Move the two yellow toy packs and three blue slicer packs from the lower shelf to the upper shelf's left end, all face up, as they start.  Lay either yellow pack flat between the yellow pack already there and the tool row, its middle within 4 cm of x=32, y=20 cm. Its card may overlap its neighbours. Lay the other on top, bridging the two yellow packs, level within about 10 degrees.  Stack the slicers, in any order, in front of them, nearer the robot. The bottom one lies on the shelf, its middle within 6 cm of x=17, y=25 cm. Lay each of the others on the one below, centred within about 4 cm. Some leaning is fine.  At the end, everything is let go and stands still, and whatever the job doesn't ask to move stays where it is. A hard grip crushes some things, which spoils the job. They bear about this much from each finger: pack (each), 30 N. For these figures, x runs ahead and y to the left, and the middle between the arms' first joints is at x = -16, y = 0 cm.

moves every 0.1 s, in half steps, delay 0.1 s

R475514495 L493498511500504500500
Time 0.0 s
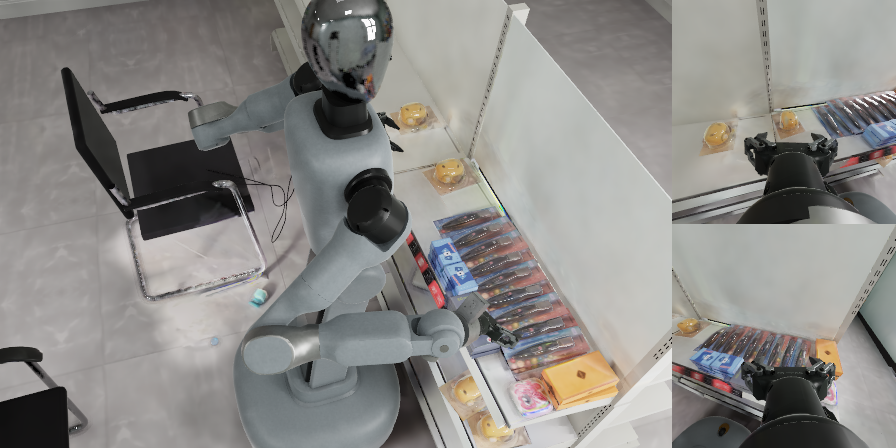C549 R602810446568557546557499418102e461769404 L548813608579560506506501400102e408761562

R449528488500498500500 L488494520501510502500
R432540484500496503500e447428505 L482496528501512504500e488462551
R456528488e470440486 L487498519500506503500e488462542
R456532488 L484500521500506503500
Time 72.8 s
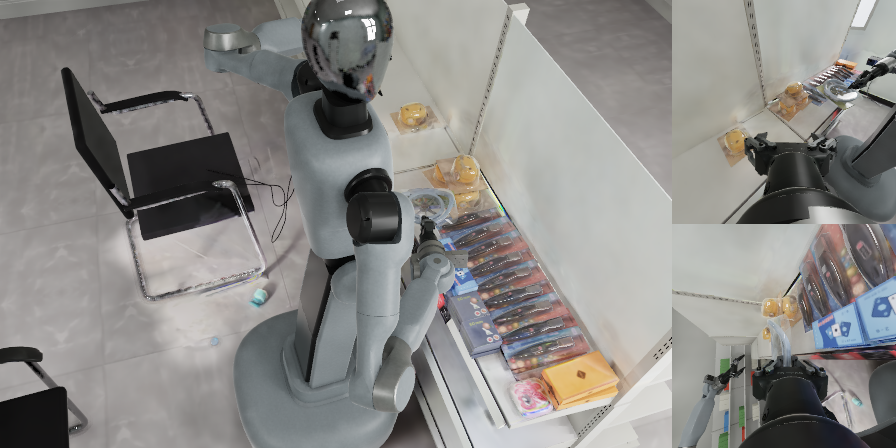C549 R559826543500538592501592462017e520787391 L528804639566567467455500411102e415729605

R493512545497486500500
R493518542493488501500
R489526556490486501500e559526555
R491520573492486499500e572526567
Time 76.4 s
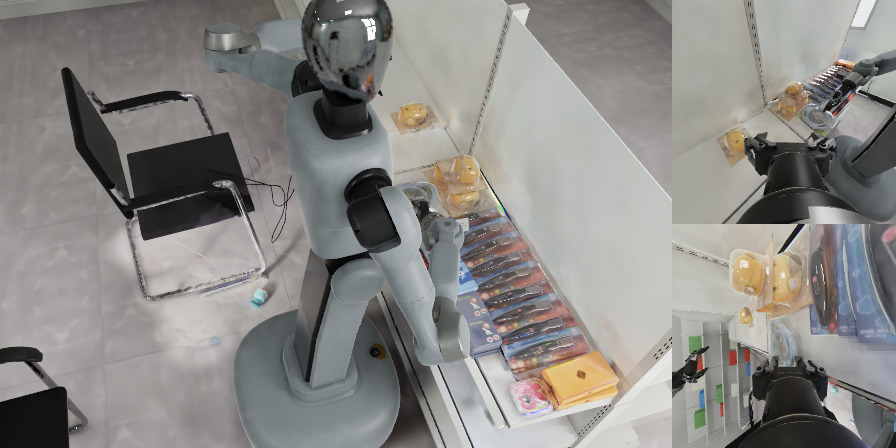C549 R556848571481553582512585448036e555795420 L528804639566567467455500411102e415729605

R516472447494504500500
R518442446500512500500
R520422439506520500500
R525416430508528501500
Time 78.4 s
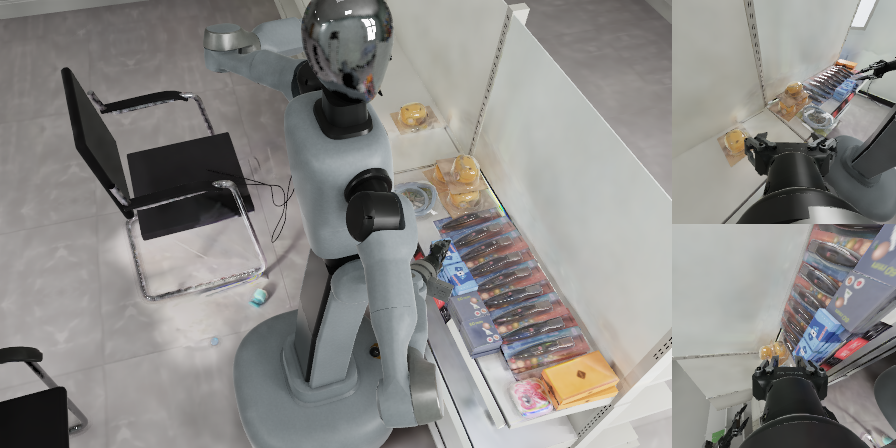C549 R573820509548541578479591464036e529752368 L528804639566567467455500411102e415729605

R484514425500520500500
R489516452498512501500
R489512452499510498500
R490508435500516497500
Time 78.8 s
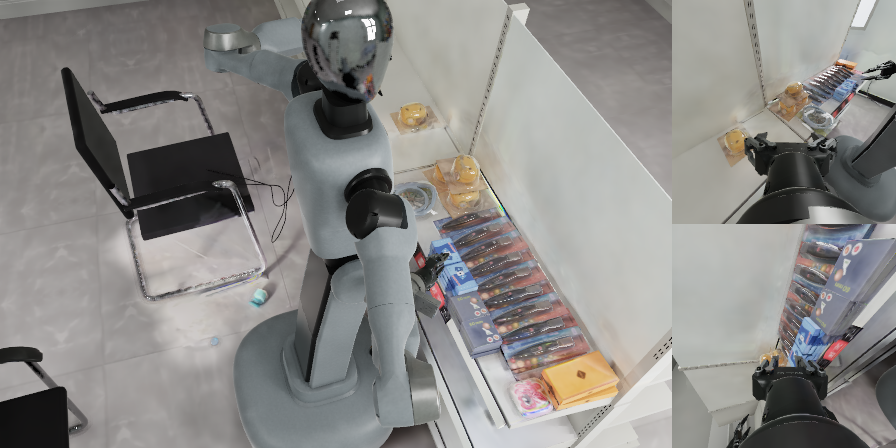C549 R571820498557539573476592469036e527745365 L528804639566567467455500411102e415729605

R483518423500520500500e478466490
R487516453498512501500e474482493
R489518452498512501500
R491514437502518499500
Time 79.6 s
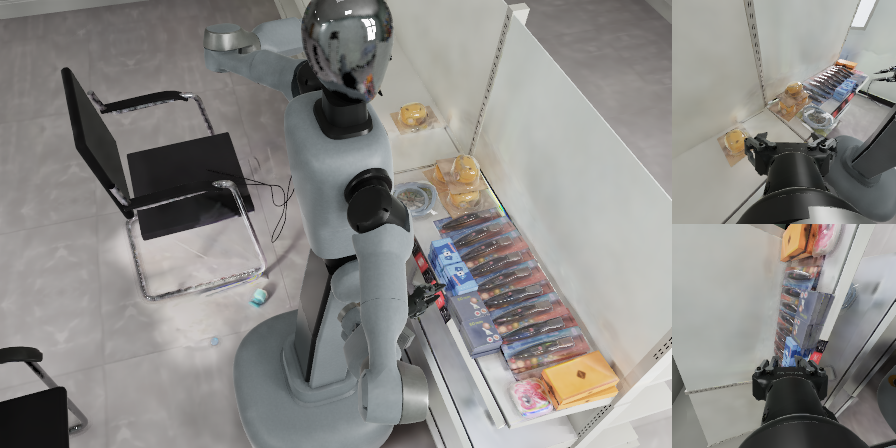C549 R567824476572537559472593477036e519738363 L528804639566567467455500411102e415729605

R490544432498518501500
R495528457497512500500e449502504
R497538466498512501500e434512508
R501552457498516501500
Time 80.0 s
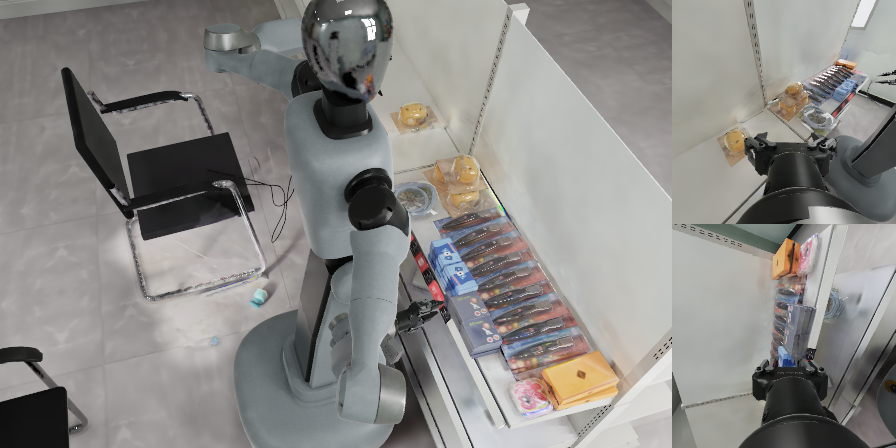C549 R566830466578537551469593480036e510739364 L528804639566567467455500411102e415729605

R499564449497516503500
R503540469498510501500
R506544479498508501500e441522520
R510560481497510503500e431536529
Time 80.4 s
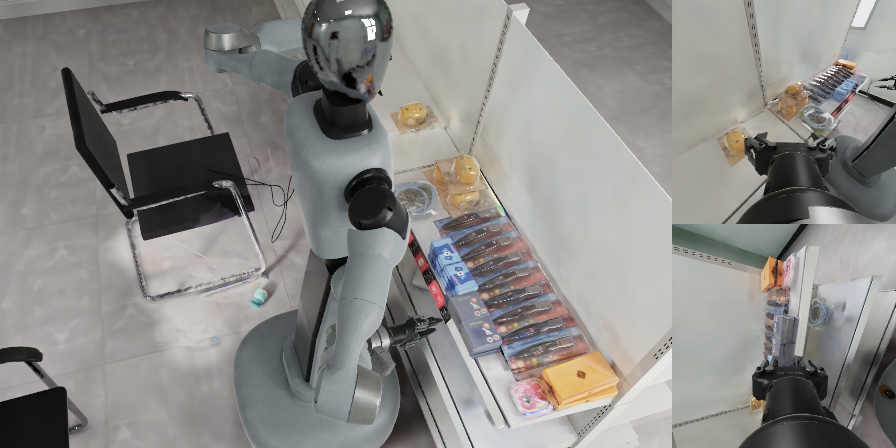C549 R565840460581538544466592482036e500744367 L528804639566567467455500411102e415729605

R510574468495512504500
R509544482498506501500
R508548485497506503500e468530524
R508562488498508504500e460542533
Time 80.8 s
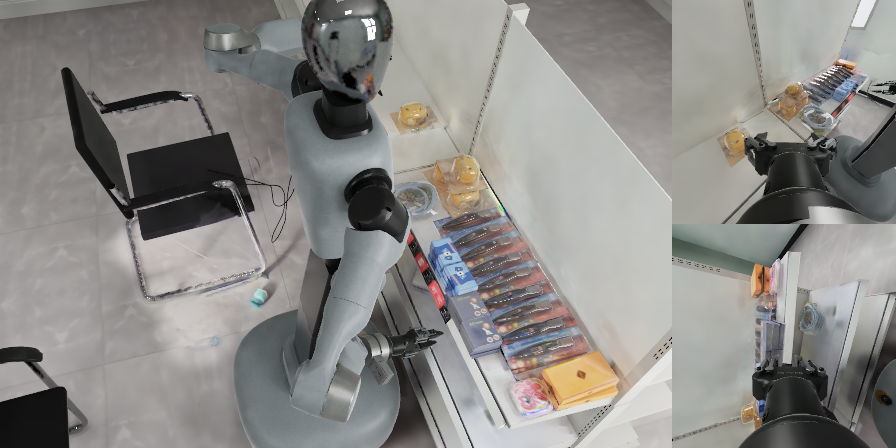C549 R566851456582541539463591483036e491751372 L528804639566567467455500411102e415729605

R513574481495510504500
R513548487497506503500
R511548491498506501500
R514562488498508504500
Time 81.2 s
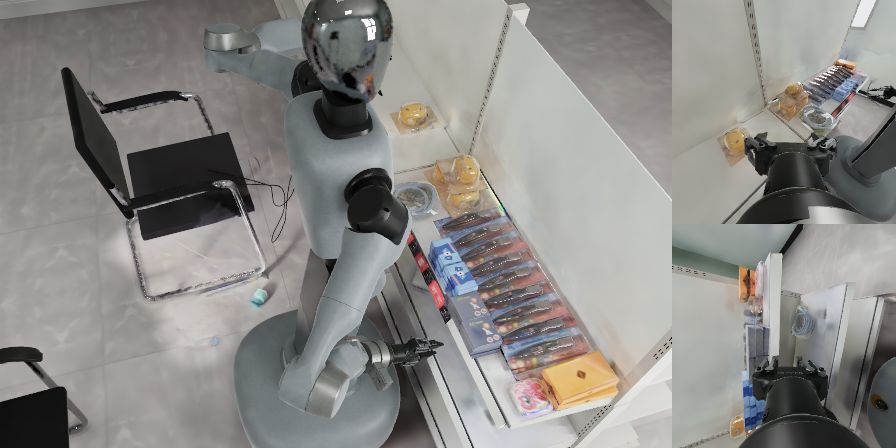C549 R568862454583543534460590484036e485758377 L528804639566567467455500411102e415729605

R514574486497510505500
R511548491497506503500e483532527
R515548493500504503500e486534530
R525558487500508503500
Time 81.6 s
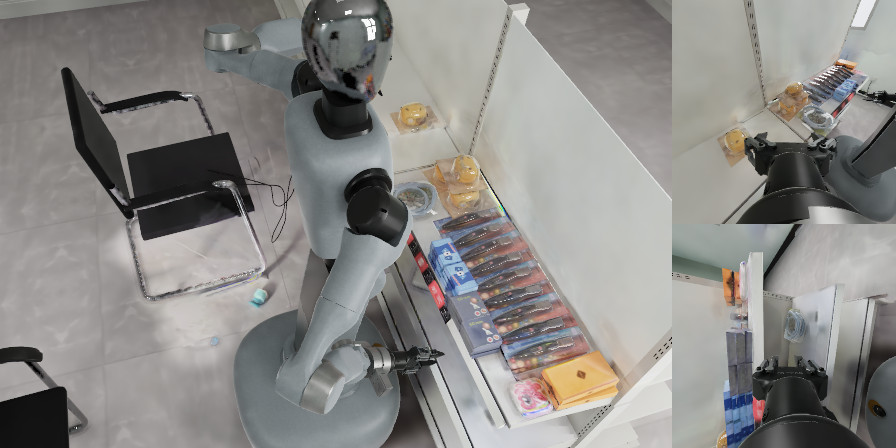C549 R570874453584546530457589486036e483767383 L528804639566567467455500411102e415729605

R534568485497510503500
R522544489497506503500
R525542492497504503500
R535556495500506503500
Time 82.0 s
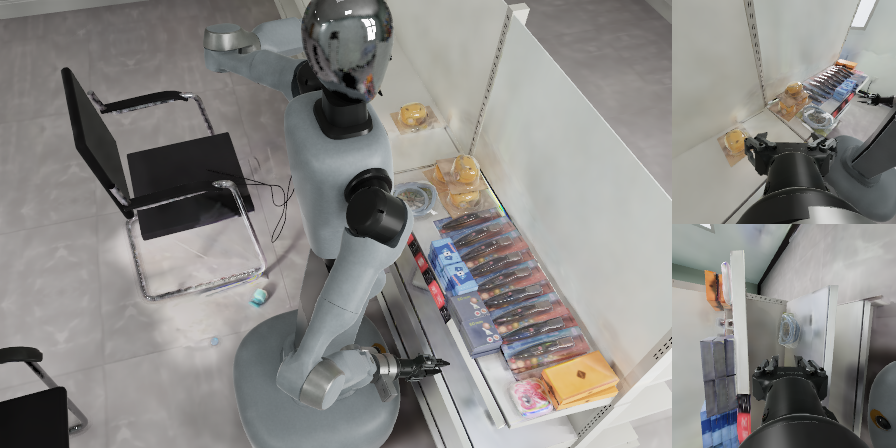C549 R575884451584547526454588487036e483774389 L528804639566567467455500411102e415729605

R545562494500508503500
R529540494498506501500
R533538496498506501500e507532530
R544548497500506503500
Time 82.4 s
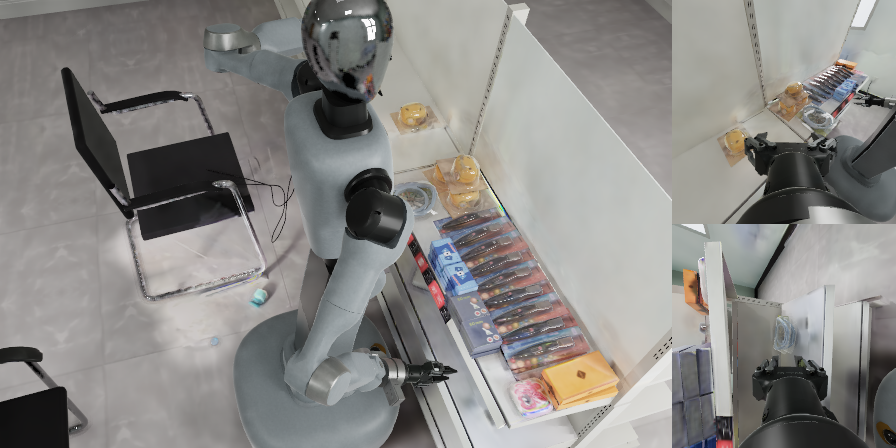C549 R581893451584549522453587489036e486782395 L528804639566567467455500411102e415729605

R560550494501508502500
R540532492
R537532495
R549542496498506501500
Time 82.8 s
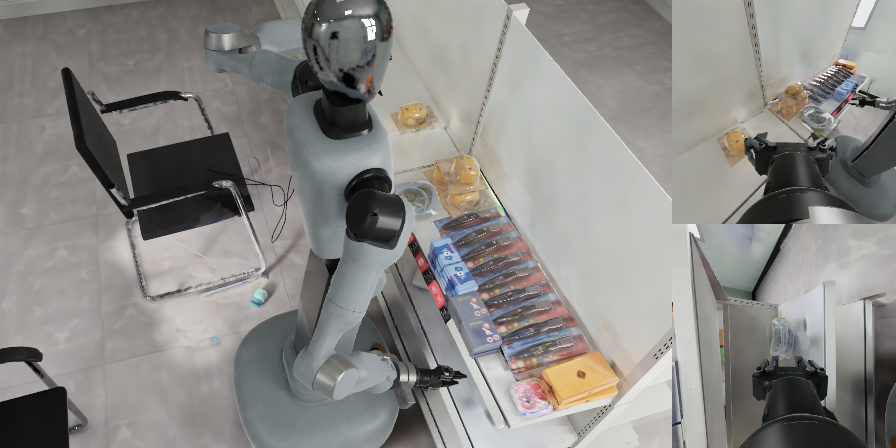C549 R590901451585549520451587491036e490789402 L528804639566567467455500411102e415729605

R564546499498508501500e534542547
R541528499
R540528492500504500500
R550542495501506502500
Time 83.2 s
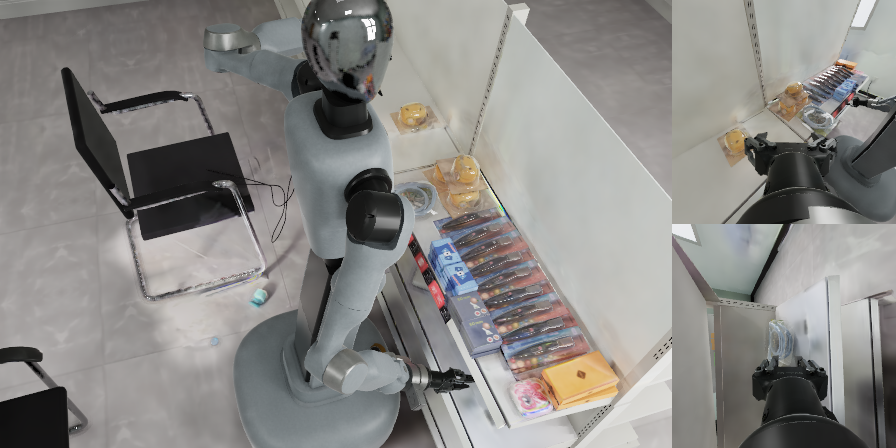C549 R599908451585550517450587493036e496795409 L528804639566567467455500411102e415729605

R561542498500508500500
R544526497
R532524494
R529524494501504502500
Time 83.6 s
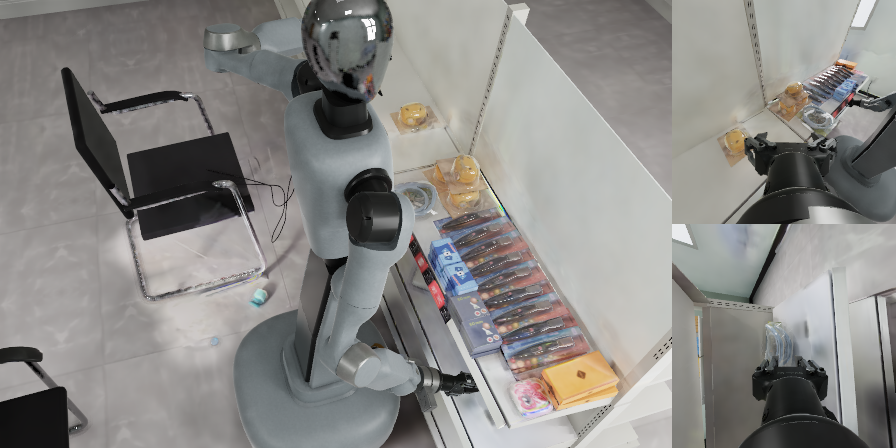C549 R608915451585550515450586495036e504801415 L528804639566567467455500411102e415729605

R531522497
R527518498
R522514495
R516512497498504501500
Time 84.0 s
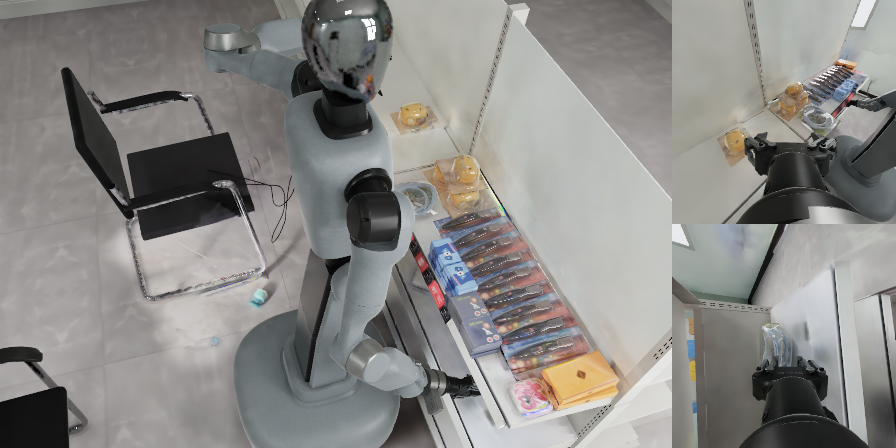C549 R613919451585551514449586496036e509803419 L528804639566567467455500411102e415729605

R513510497
R512508498
R513508494
R513508497
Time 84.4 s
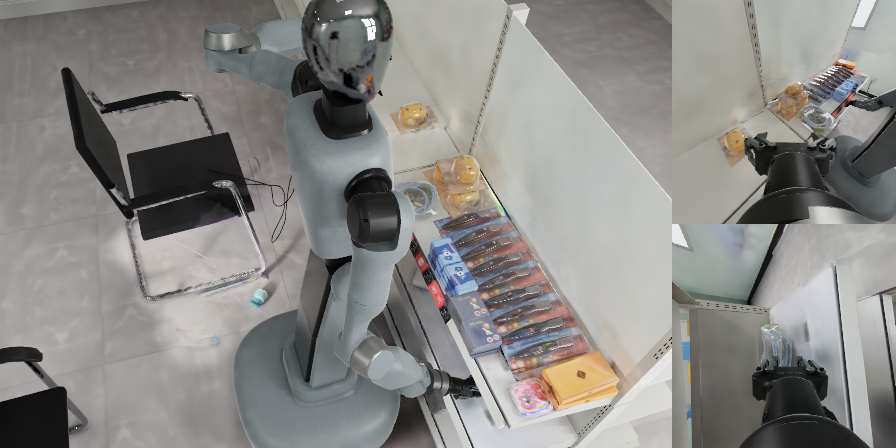C549 R615921451585551512449586496036e511804422 L528804639566567467455500411102e415729605

R514508498
R509504498
R504502499
hold
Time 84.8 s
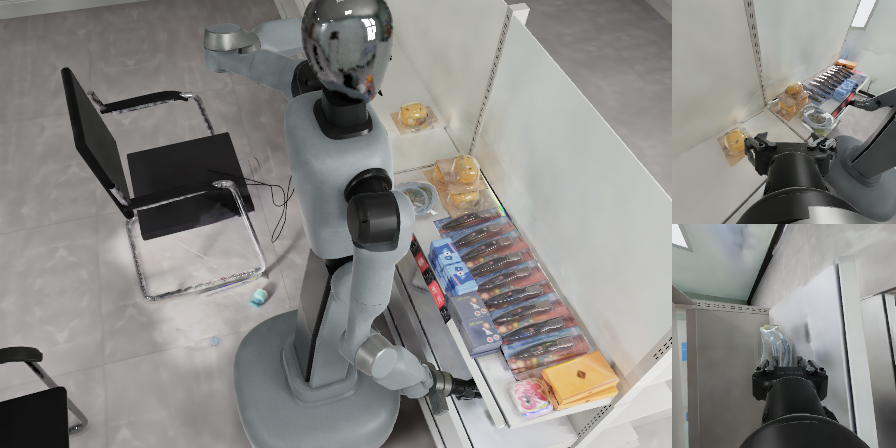C549 R617922451585551512449586496036e513805423 L528804639566567467455500411102e415729605

hold
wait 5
R514502517502502499500
R528504534502504499500
R540502535
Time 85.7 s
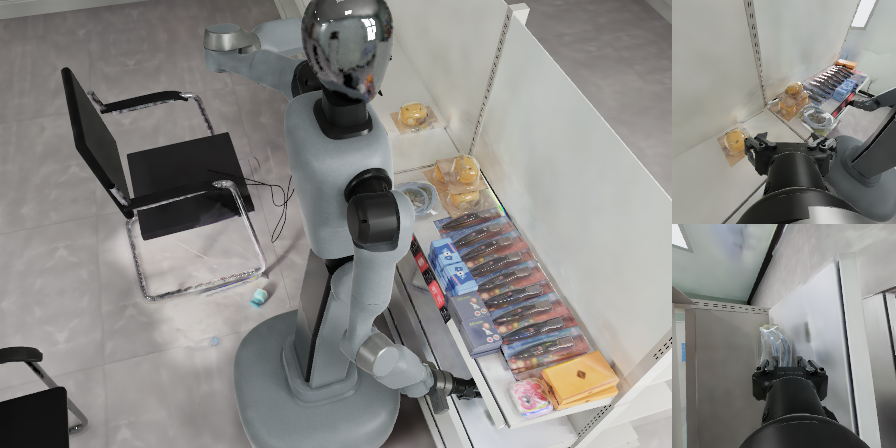C549 R618923453585551511449586497036e515805425 L528804639566567467455500411102e415729605

R542502522502502499500
R525502508
R522502505
R524502501
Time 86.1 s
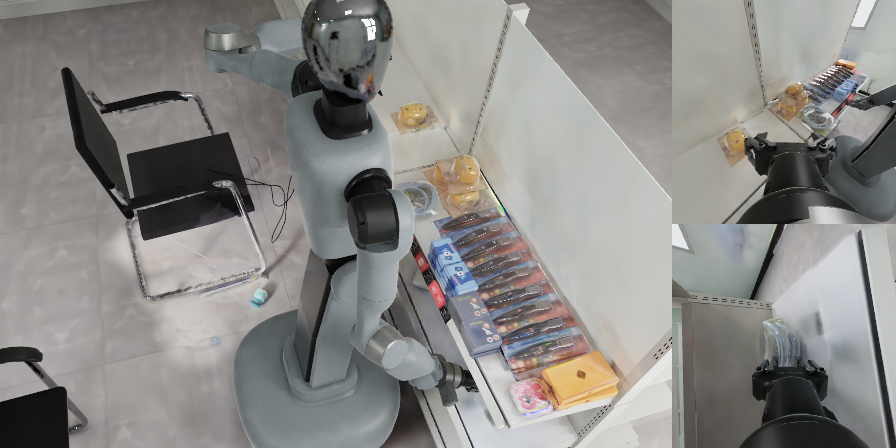C549 R625923457586550511450587499036e520807430 L528804639566567467455500411102e415729605

R527500501
R514502501
R510504499
R511502501
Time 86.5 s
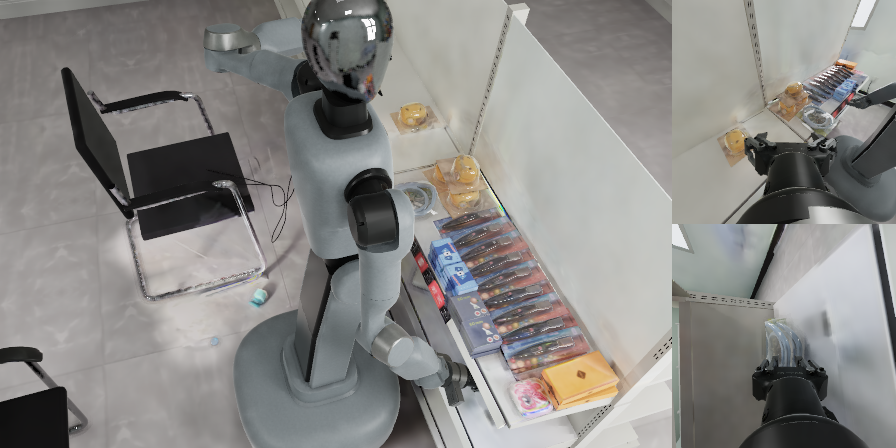C549 R630923457586550511450587499036e524807432 L528804639566567467455500411102e415729605

R514500501
R513502503
R510502502e519498497
R510502502e520498496
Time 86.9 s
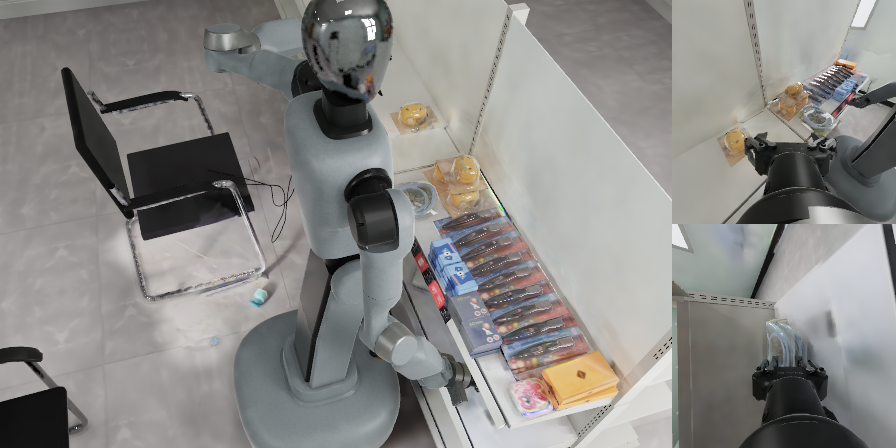C549 R632923458586550511450587499036e526807433 L528804639566567467455500411102e415729605

R511500501
R507500496
hold
hold
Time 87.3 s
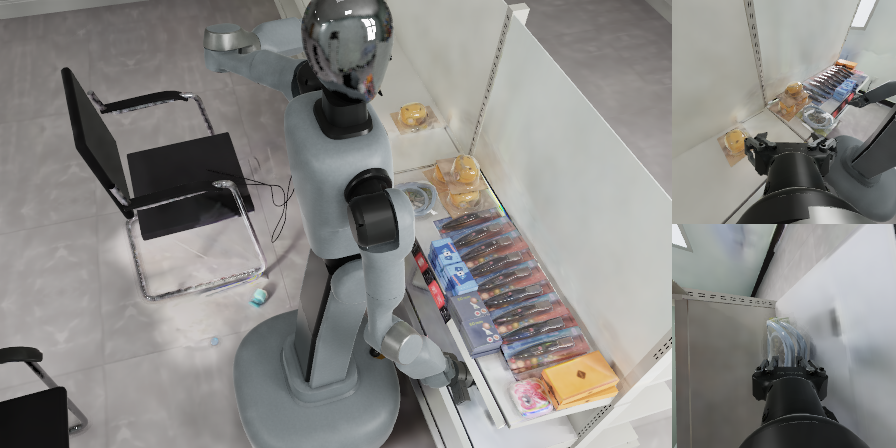C549 R634923458586550511450587499036e528807433 L528804639566567467455500411102e415729605

hold
hold
R499502498500500500494
R499502498500500500494
R500500500500500500487
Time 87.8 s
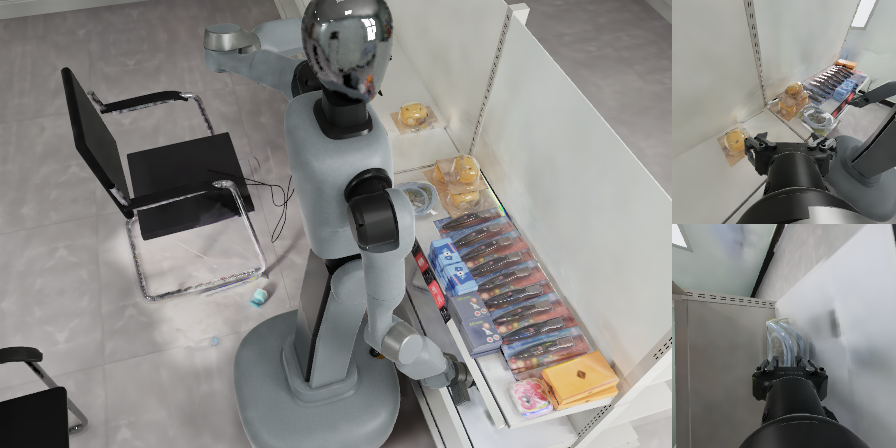C549 R634923458586550511450586499033e528807432 L528804639566567467455500411102e415729605

R501498502500500500487
R501498502500500500487
R497502500500500500487
R497502500498500501488
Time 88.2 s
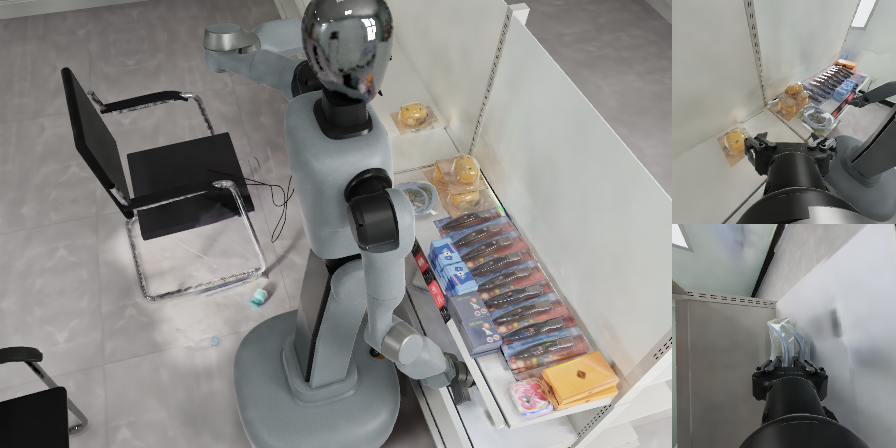C549 R634922458586550511450587499022e528807432 L528804639566567467455500411102e415729605

R497504500498500501494
R497502500500500500494
R497502500500500500494
R497502500500500500504
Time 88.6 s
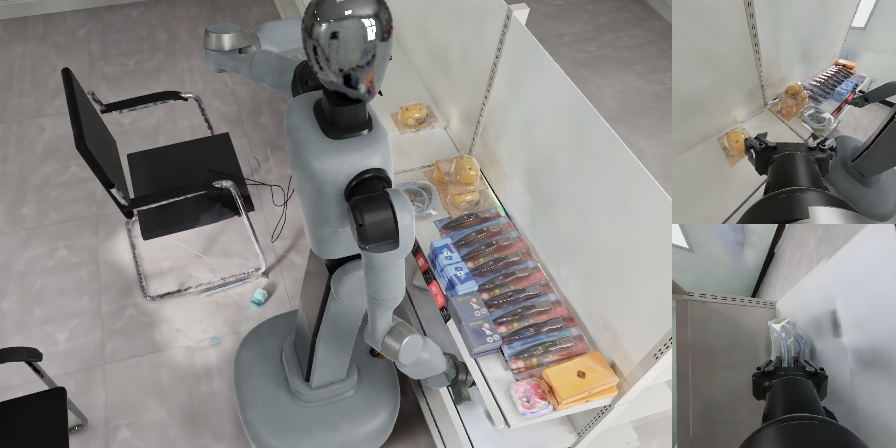C549 R634922458586550511450587499022e528807432 L528804639566567467455500411102e415729605

hold
hold
R487484497499498496500
R476466494499496490500
R456462488499494490500
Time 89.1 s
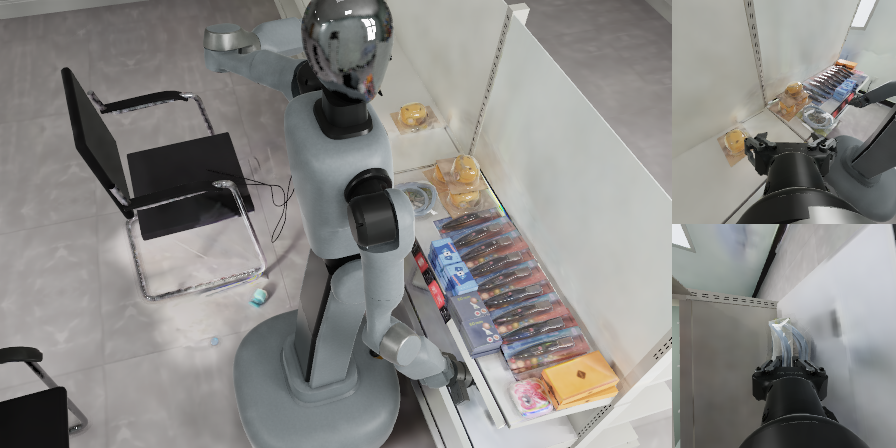C549 R632921458587548511452587498021e526806430 L528804639566567467455500411102e415729605

R444462487501492492504
R441464489500490494500
R440468488499490496500
R441468489499490496500
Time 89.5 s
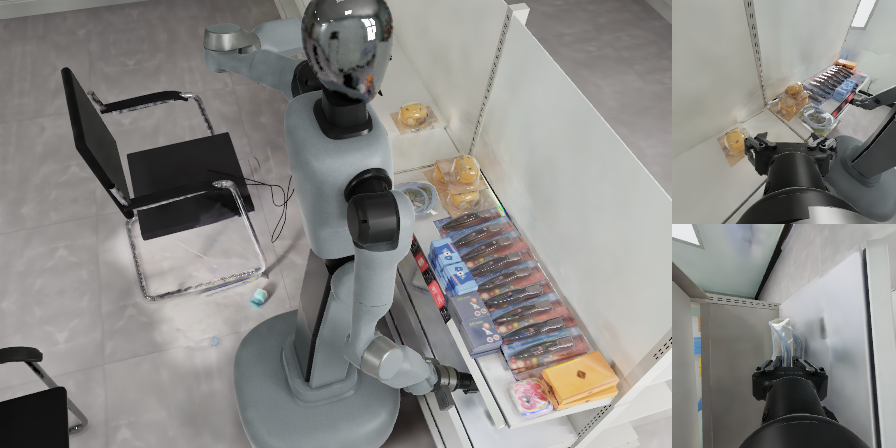C549 R620916454588545516455589495021e515804420 L528804639566567467455500411102e415729605

R439468489499490496500
R460476492499492496500
R460478492500492497500
R450470493502492496500
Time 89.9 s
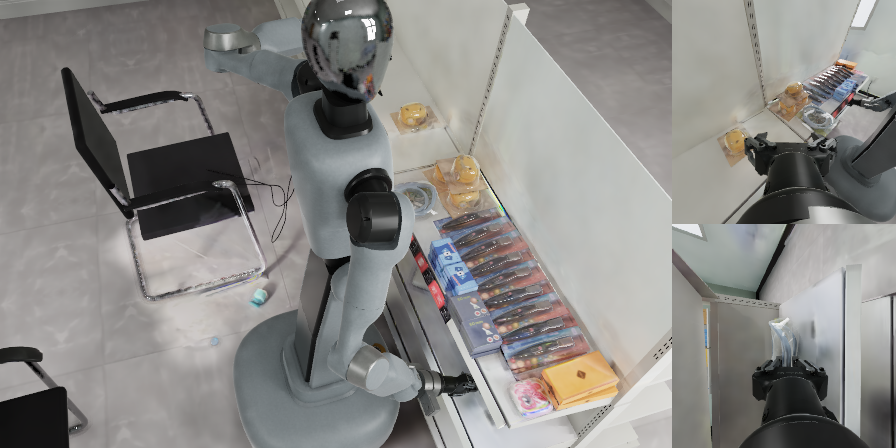C549 R609912452587545520456589491021e506799412 L528804639566567467455500411102e415729605

R434472487499490496500e450474469
R455480493500492497500e465482483
R461478488
R453470487500496494500
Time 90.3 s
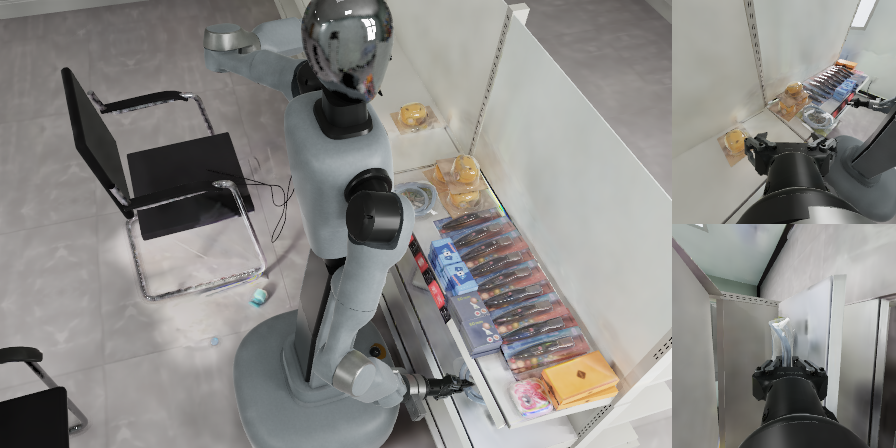C549 R597908450586544525457590489021e499795406 L528804639566567467455500411102e415729605

R435472484499494496500
R458480488
R460478492
R451472491500496497500
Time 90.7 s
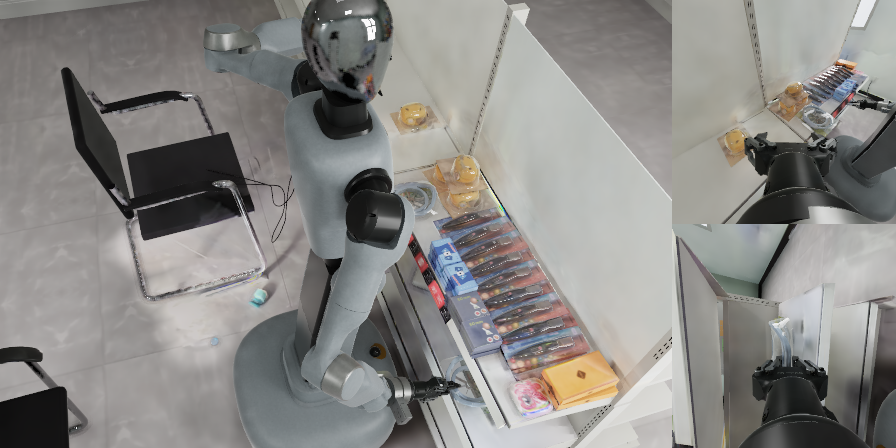C549 R586905447586543527459590487021e493790402 L528804639566567467455500411102e415729605

R433476486
R458480491e468480493
R459478495e466480497
R451472489
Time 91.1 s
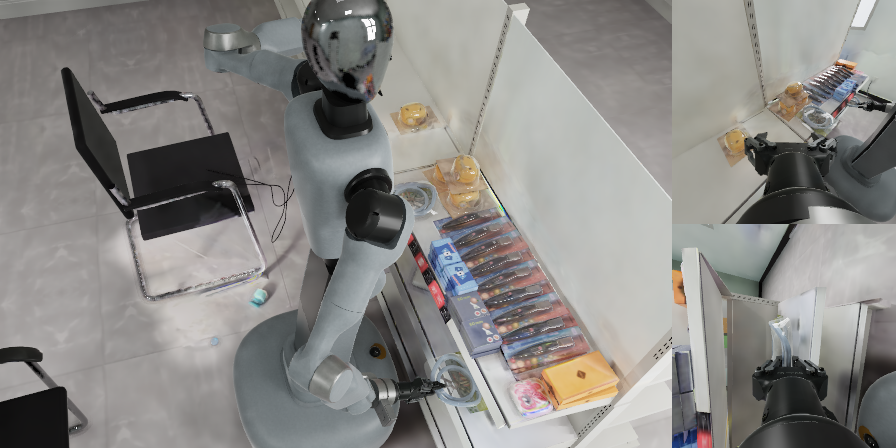C549 R575902445585544528459590486021e487785399 L528804639566567467455500411102e415729605

R433474486502498499500
R458482491
R464474491
R454462492
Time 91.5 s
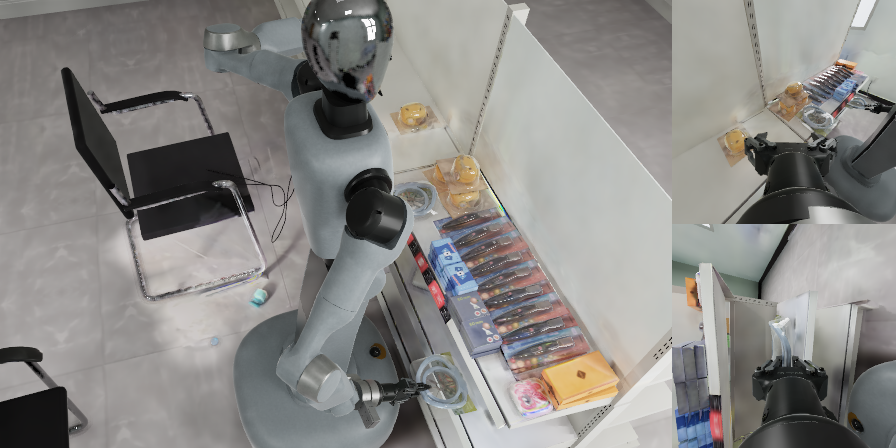C549 R564898443585544529458590486021e481780397 L528804639566567467455500411102e415729605

R439460486500498497500
R463472490e471476496
R463448490502498496500e464458488
R450418487502500493500
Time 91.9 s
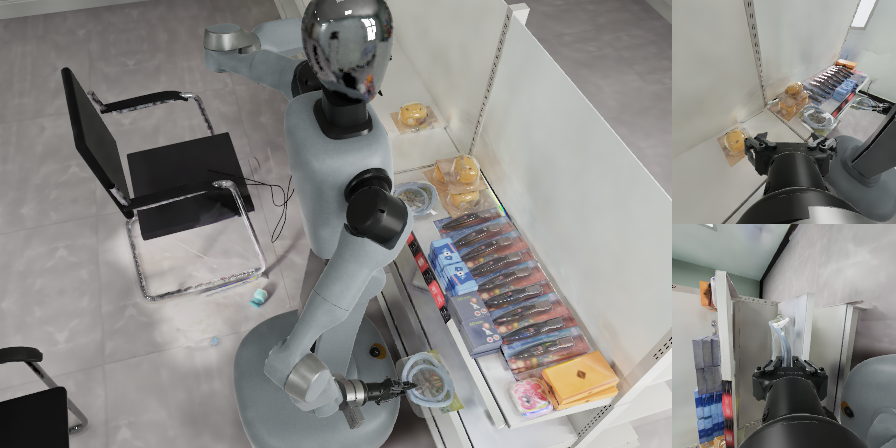C549 R553892441585543530459590486021e475773394 L528804639566567467455500411102e415729605

R447396490502500493500
R466384494503500495500
R493374498504502492500
R504374502504502492500e474408472
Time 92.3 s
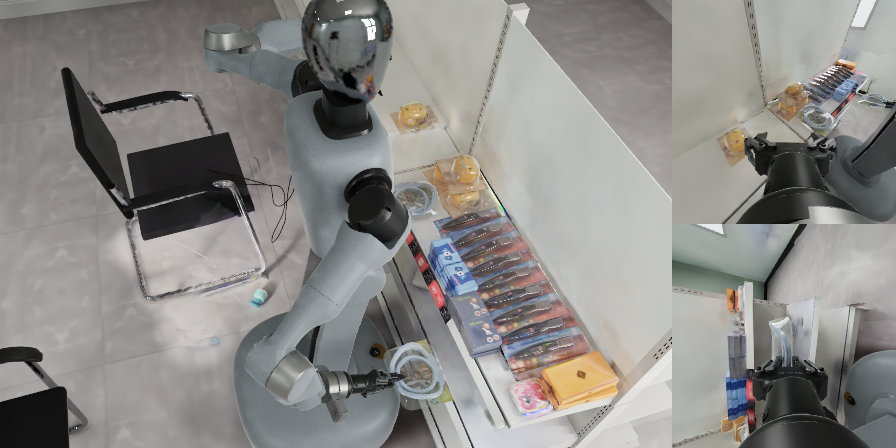C549 R544873438586541530462591486021e468758388 L528804639566567467455500411102e415729605

R509372505504502492500e476408478
R513372503504502492500
R512372508504500492500
R513374513504498492500
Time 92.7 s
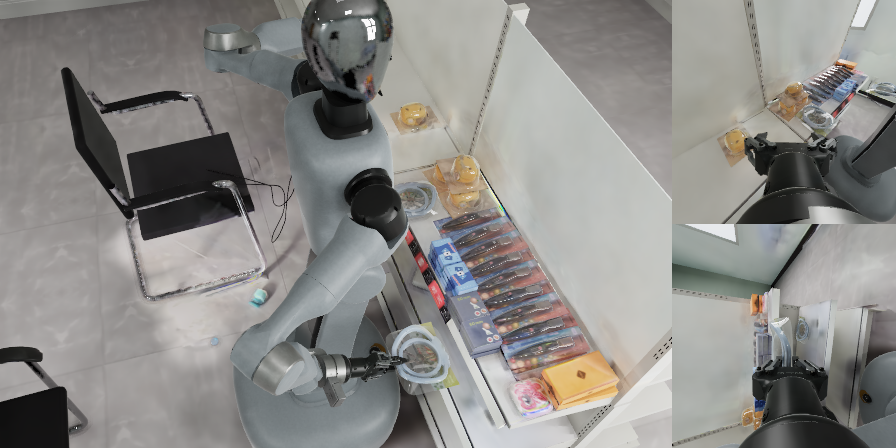C549 R544849438588537530465593488021e466739382 L528804639566567467455500411102e415729605

R517380533504492492500
R524386550504486492500e519424479
R526416562503480495500e525450479
R525444565503480497500
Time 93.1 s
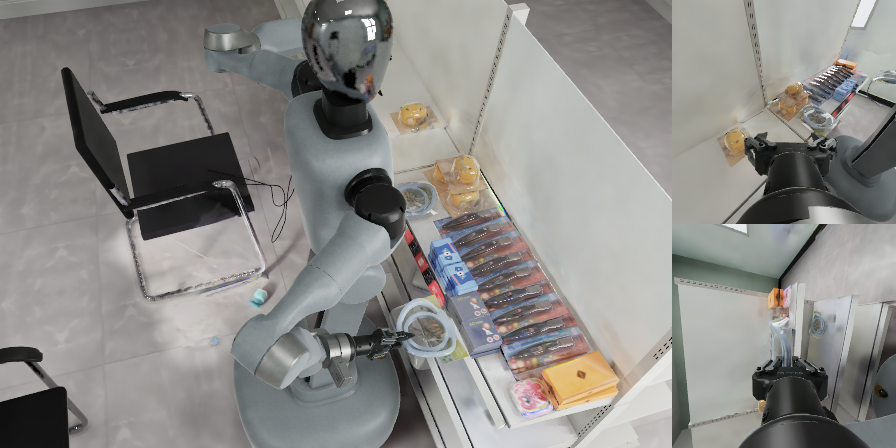C549 R546828445587533536469594487021e469724377 L528804639566567467455500411102e415729605

R527456566502478496500
R519468544502486496500
R519478547503486497500
R520486564502478499500
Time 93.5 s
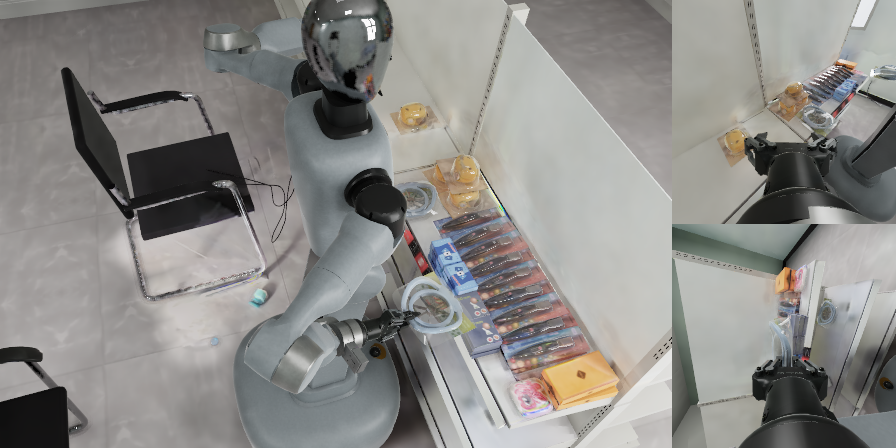C549 R550822456582533547471594483021e476722373 L528804639566567467455500411102e415729605

R527482576502474496500
R521484553505484496500
R521484553505484496500
R520490567502478499500
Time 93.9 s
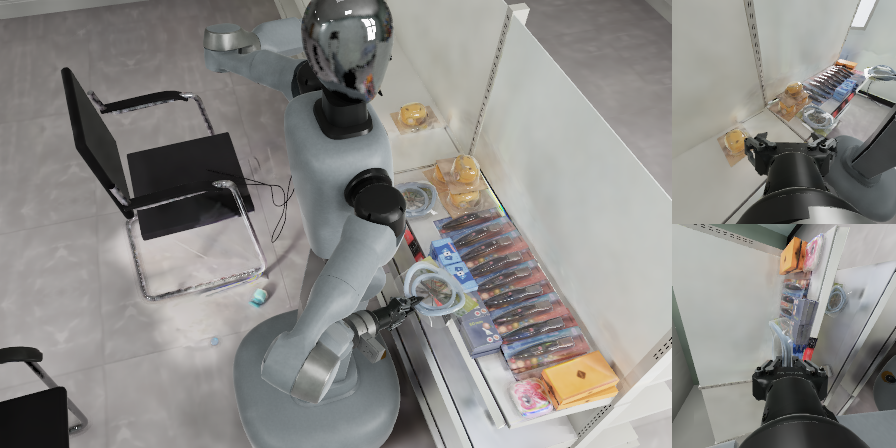C549 R553821467574533558474594479021e482726370 L528804639566567467455500411102e415729605

R527484579503476497500
R519484554505484496500
R521486553505484496500
R520492567502478499500
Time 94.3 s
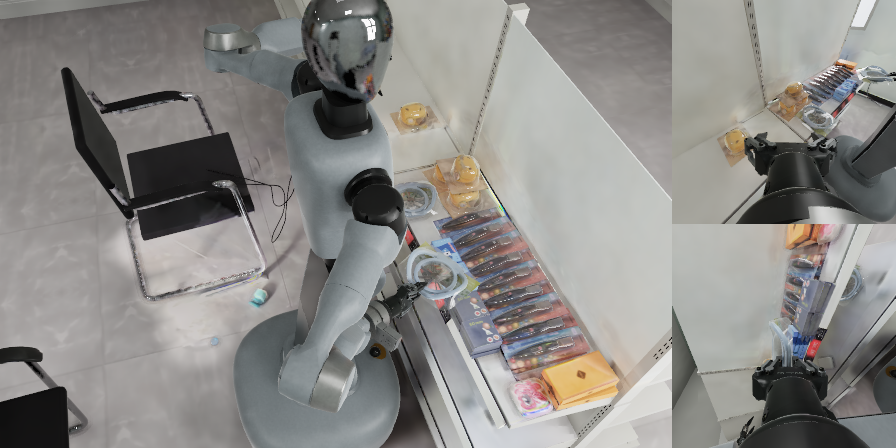C549 R556821479565534568476594476021e489732368 L528804639566567467455500411102e415729605

R527484576502474496500
R520482551503482495500
R518484553503484497500
R514490569502478499500
